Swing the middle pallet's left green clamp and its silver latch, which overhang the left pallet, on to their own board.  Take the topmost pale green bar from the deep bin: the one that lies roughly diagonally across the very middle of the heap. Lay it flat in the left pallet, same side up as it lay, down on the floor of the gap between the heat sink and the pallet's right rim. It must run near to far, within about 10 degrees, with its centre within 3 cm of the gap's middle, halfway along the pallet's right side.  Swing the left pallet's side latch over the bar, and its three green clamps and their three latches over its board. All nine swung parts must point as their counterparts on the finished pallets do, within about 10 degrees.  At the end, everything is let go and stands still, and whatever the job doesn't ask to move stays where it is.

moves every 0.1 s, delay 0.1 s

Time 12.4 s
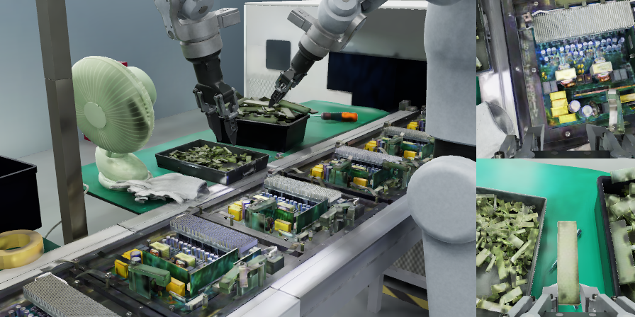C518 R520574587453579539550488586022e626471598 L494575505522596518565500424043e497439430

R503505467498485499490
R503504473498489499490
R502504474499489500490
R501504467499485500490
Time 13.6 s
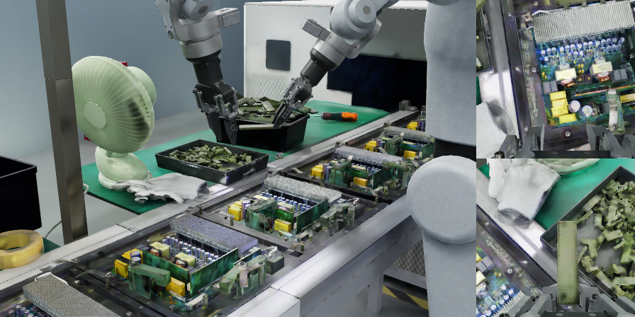C518 R519579550442582500489493599022e624469597 L494575505522596518565500424043e497439430

R491504473499487499490
R488505468498485500490
R490504476499489500490
R490505476499488499490
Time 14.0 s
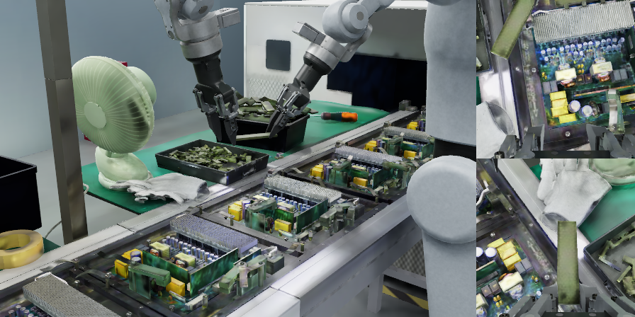C518 R516581538444582487471495596022e616469595 L494575505522596518565500424043e497439430

R487505470498485499490
R489503479499489500490
R490503483500491500490
R490503480499490500490
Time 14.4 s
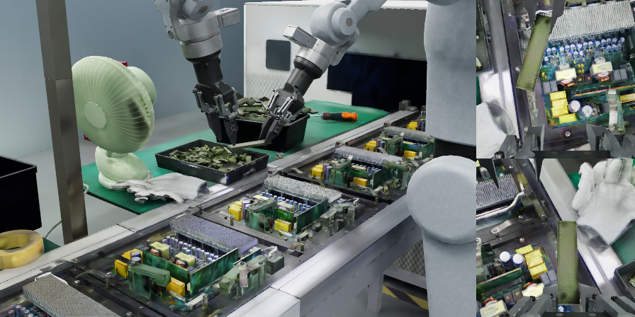C518 R512583529448582477455497589022e609470593 L494575505522596518565500424043e497439430

R490503479499490499490
R492503485499492500490e482495491
R493502488500494500490e485495492
R495503492500495499490
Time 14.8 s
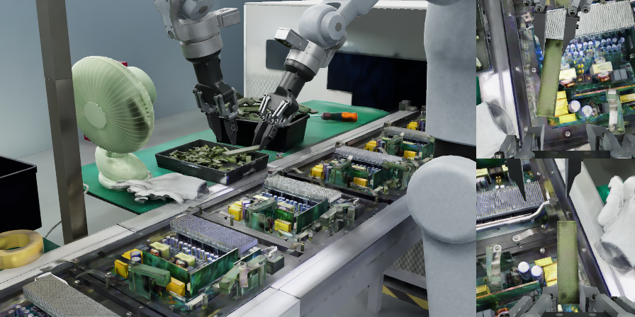C518 R509584522452582469444498583022e603469590 L494575505522596518565500424043e497439430

R495501491500495500490
R495501493500496500490
R497501492499497500490
R497501494500497500490
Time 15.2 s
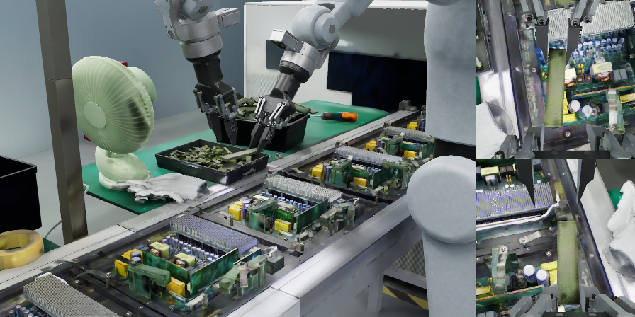C518 R507584519454582466439499580022e599469588 L494575505522596518565500424043e497439430

R497501493500497500490
R497501493500497500490
R498500495
R499500496
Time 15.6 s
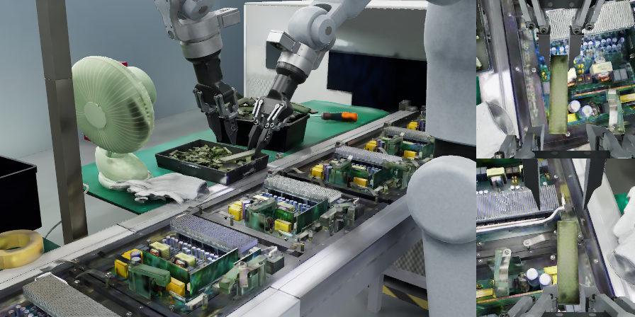C518 R506585517455582465437499578022e598469588 L494575505522596518565500424043e497439430

R499500497
R500500498
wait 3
L504509505501501499500
L508518511
L508520510501501499495
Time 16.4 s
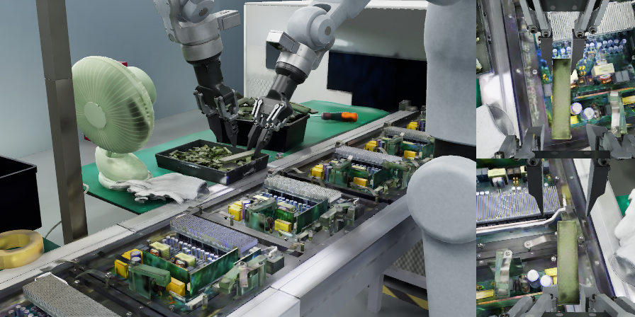C518 R506585517455582465436499577022e597469587 L495578506523595519564500424043e496440431

L507516509501501500495
L504514506
L505513504
L502508502500500500461
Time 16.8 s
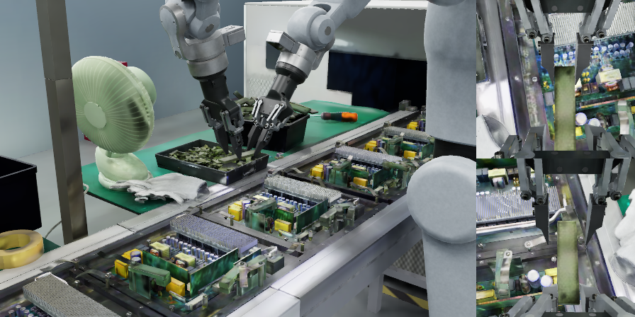C518 R506585517455582464436499577022e597469587 L497584509523595520564500423040e494444435

L501503501500500500461
L500500501500500500472
L500500501500501500479
L500500501500501500479
